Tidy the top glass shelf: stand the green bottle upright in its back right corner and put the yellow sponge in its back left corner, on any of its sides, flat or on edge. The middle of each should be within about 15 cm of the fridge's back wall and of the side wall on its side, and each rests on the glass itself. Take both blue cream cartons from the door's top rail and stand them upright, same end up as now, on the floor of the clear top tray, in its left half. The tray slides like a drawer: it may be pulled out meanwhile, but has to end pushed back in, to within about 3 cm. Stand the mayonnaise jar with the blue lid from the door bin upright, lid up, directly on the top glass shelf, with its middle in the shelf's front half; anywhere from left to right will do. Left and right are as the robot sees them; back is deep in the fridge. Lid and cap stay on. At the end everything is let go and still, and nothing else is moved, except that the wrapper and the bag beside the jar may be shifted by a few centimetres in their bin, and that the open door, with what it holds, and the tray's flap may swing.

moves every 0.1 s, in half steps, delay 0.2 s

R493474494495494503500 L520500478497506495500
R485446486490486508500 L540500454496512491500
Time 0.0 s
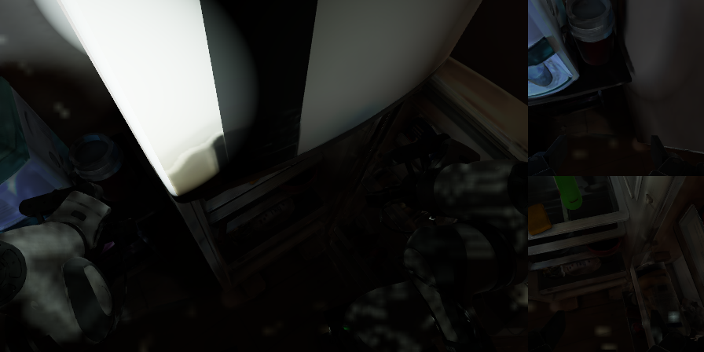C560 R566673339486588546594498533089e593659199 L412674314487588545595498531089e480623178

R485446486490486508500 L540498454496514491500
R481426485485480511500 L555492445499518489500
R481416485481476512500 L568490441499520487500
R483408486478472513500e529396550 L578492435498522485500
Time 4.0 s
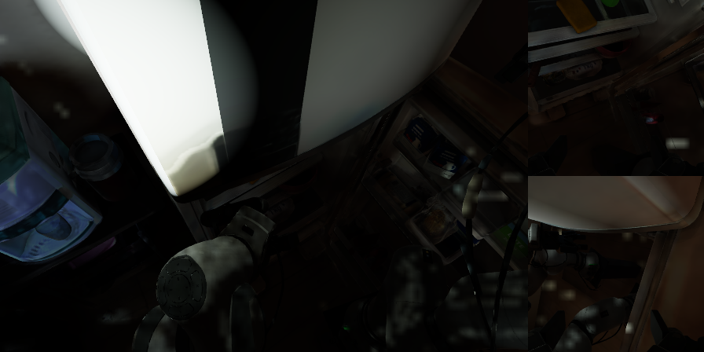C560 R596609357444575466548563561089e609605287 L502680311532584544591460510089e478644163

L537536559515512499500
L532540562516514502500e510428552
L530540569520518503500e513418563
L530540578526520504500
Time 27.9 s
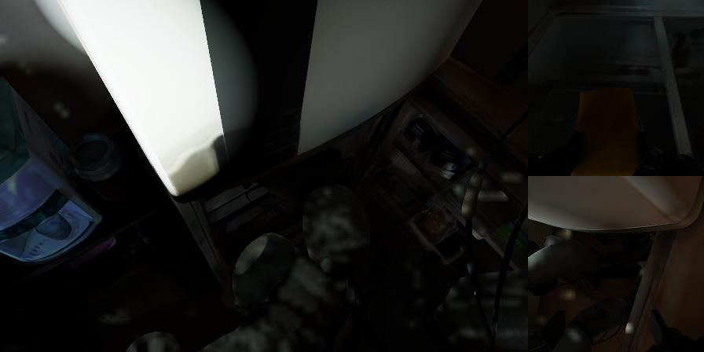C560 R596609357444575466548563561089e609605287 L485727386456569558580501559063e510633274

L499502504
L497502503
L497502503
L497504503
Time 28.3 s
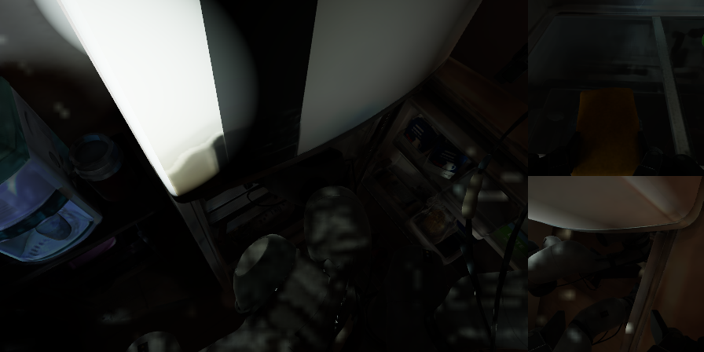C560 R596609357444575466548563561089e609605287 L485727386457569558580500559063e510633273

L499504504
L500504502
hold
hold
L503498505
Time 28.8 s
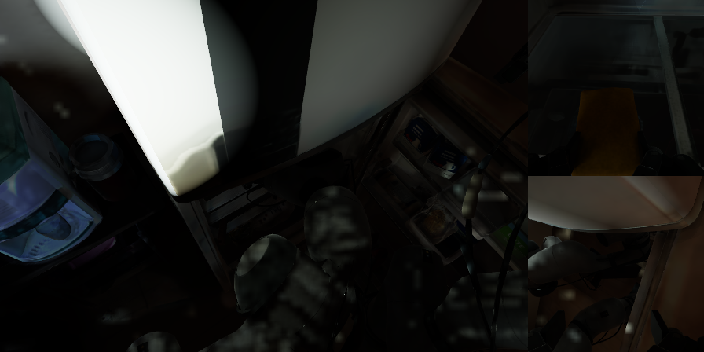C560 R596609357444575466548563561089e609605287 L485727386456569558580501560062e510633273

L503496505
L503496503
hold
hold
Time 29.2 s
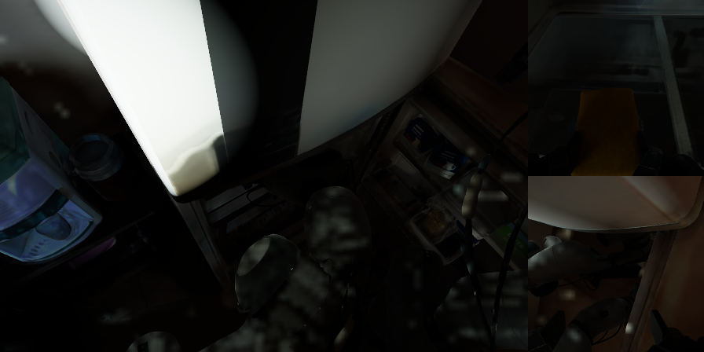C560 R596609357444575466548563561089e609605287 L485728386456568558580501559062e511634273

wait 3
L486498515505504503490
L474498529511508507490
L456496547516514510490
L440498553519518515490e534530480
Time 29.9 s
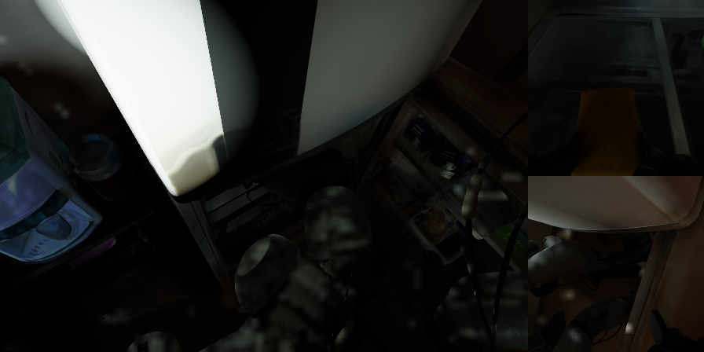C560 R596609357444575466548563561089e609605287 L485727387456568559581500559062e511634273

L425502552519518515490
L419506546517516514490
L431508528512512511490
L428506524510508509490
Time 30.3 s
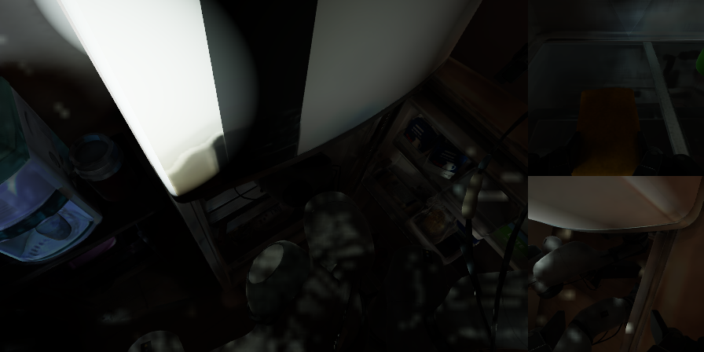C560 R596609357444575466548563561089e609605287 L477725398459559569585499552062e515638272

L424504523508504508490
L434504517507502506490
L422506514505498505490
L415508512503496505490
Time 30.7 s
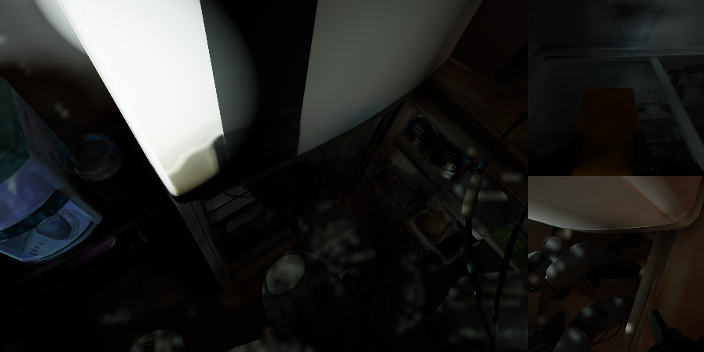C560 R596609357444575466548563561089e609605287 L468725403459553574587499549062e519644271

L424512508
L418514509501492502490
L416516508500492500490
L431516506500492500490
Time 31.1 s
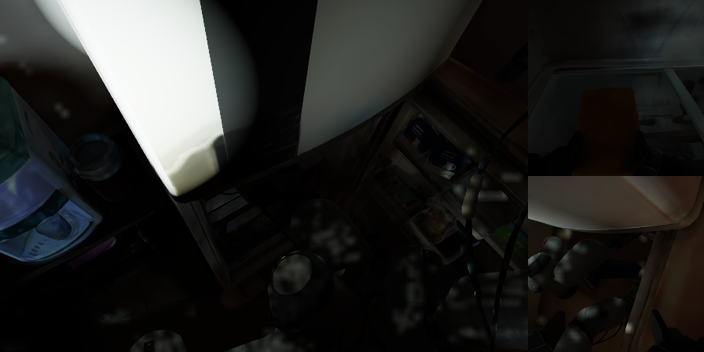C560 R596609357444575466548563561089e609605287 L456724407457549575587500550062e520650273

L435516507499494498490
L443514506499494498490
L449514508499494498490
L463512507
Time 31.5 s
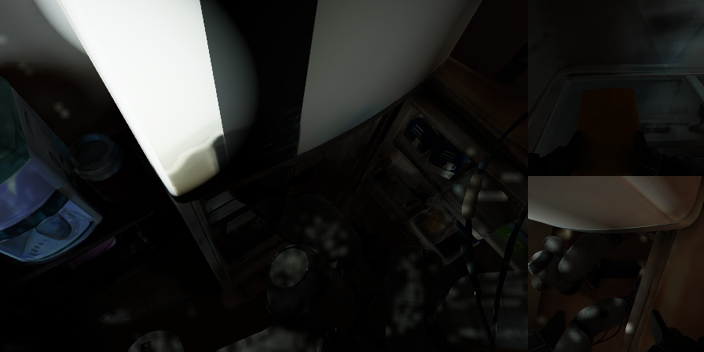C560 R596609357444575466548563561089e609605287 L447725408454549574585501553062e518652277

L468514506
L471518507
L472518505
L470518505498498500490
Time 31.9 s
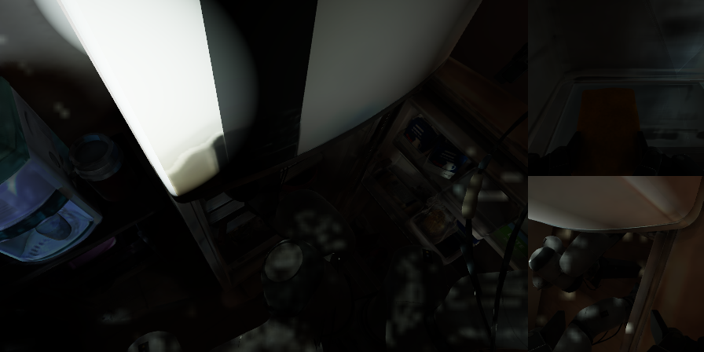C560 R596609357444575466548563561089e609605287 L442725409452549573584500554062e517652280

L474516504
L476518506
L476520506497498497490
L476520506
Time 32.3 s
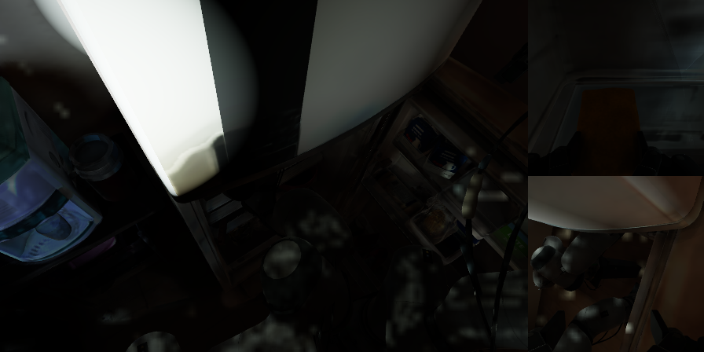C560 R596609357444575466548563561089e609605287 L440725410452549573584500555062e516653281

L478520505
L485520502
L490522500497498497528
L493522496497498497528
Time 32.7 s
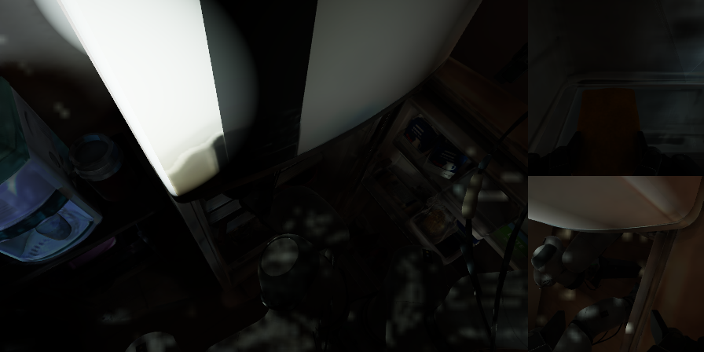C560 R596609357444575466548563561089e609605287 L437725411452548573583500555062e515654282

L493522496497498497528
L491520496497498497520
L491516496496498499511
L493510496
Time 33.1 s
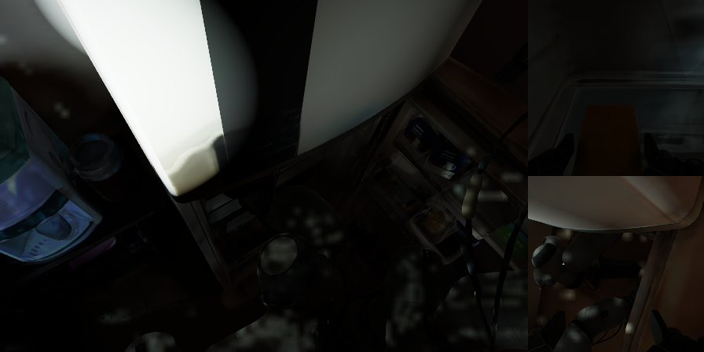C560 R596609357444575466548563561089e609605287 L437726412452549573583500555078e515654283

L496504499
hold
hold
L502498499
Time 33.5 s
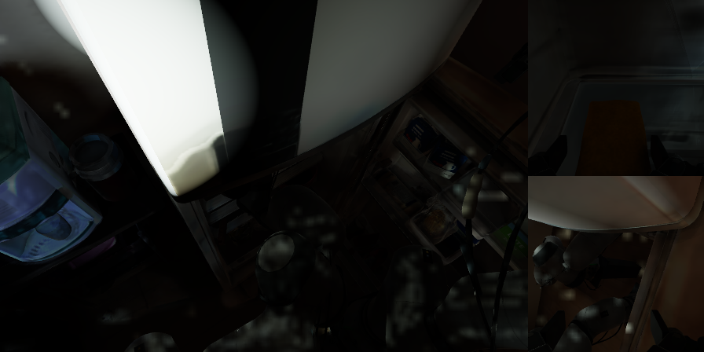C560 R596609357444575466548563561089e609605287 L436728411451550572583500556089e514654284

hold
L501498496
L501498496
L501498496
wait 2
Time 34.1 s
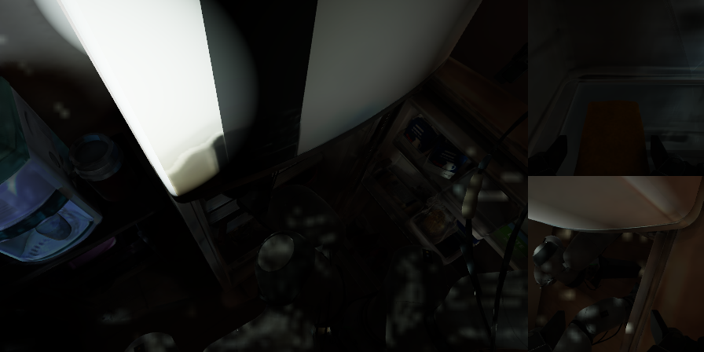C560 R596609357444575466548563561089e609605287 L436728411451550572583500556089e514654284

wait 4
L509490488
L518480478
L532474454
L543472434
L555478421503500488500
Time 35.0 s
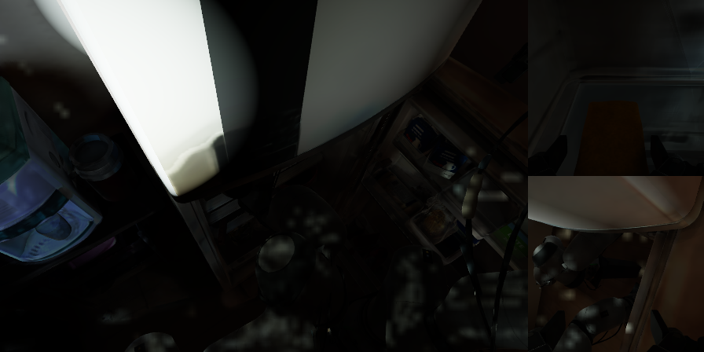C560 R596609357444575466548563561089e609605287 L437727410451549572583501556089e515653282

L562484414505496479500
L565490413507494471500
L548492431506494475500
L545490433507494473500
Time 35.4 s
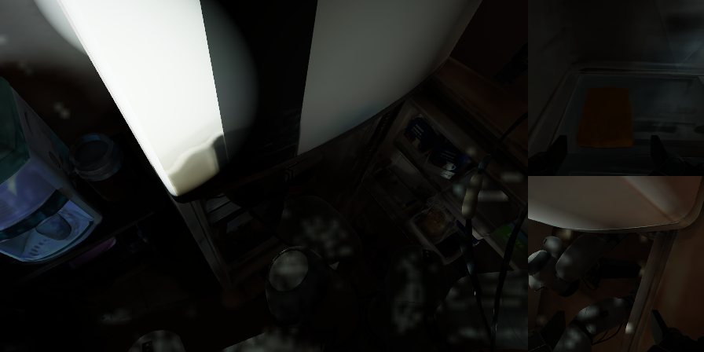C560 R596609357444575466548563561089e609605287 L446725402452551572582496557089e519649274

L547490433509492471500
L555490429510490467500e511456420
L543490441509494473500
L548490438509494473500
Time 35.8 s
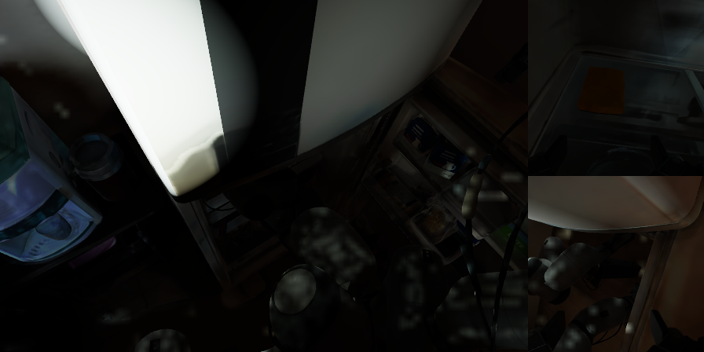C560 R596609357444575466548563561089e609605287 L454724394456553572580486559089e521643266

L551490434509492471500
L558488432511492466500
L565486429513490462500
L567484428514490460500
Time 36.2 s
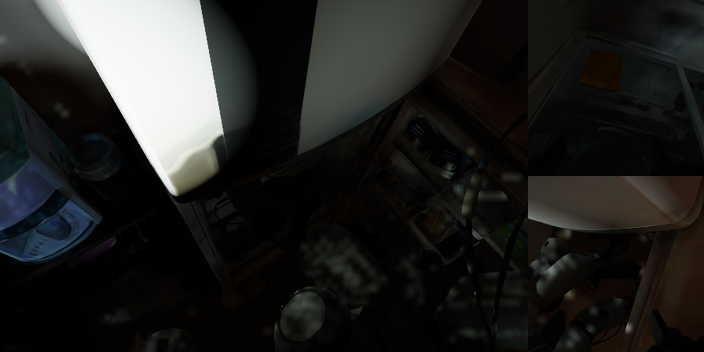C560 R596609357444575466548563561089e609605287 L464724385461556573574471561089e522638255

L564484431513490462500
L564484433513490462500
L563482435514488460500
L553482443513490464500
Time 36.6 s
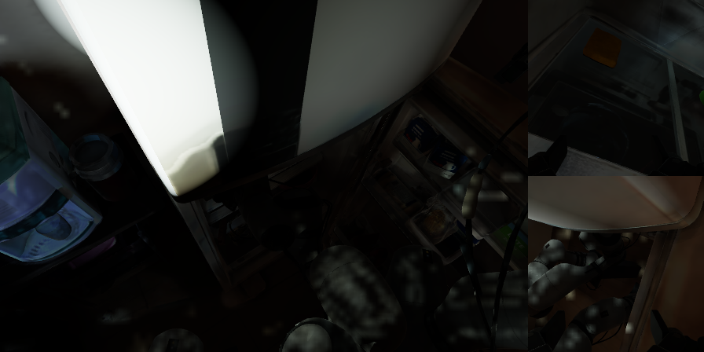C560 R596609357444575466548563561089e609605287 L476722376468558575564455562089e522634244

L557478446515490463500e493490410
L559476446516490459500e493498402
L548478456515492465500
L554478456518494461500
